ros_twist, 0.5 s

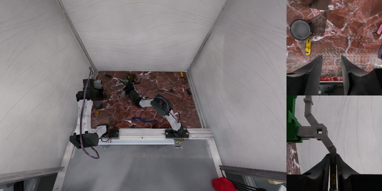R 427 129 182, 87 49 4, -5 0 100, 10. L 236 335 228, 57 1 -82, 1 -100 0, 28. Camera -178 4 964, 51 -1 -86, 0 -100 1

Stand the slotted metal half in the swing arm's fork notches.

right_twist: {linear: {x: 0.000, y: -0.001, z: 0.000}, angular: {x: 0.00, y: -0.01, z: 0.00}}
right_gripper: {position: 0.000}
left_twist: {linear: {x: 0.000, y: 0.000, z: 0.000}, angular: {x: 0.00, y: 0.00, z: 0.00}}
left_gripper: {position: 0.028}
